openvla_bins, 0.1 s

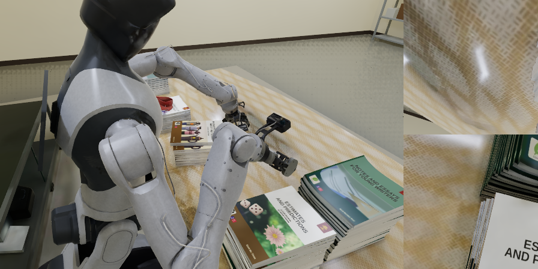R 253 80 861, 69 24 68, 56 42 -71, 121. L 187 -33 1413, 31 63 71, -94 33 13, 119. Camera 853, 0 -84 -54

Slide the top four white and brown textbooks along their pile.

128 128 128 128 128 128 255 128 128 128 128 128 128 255
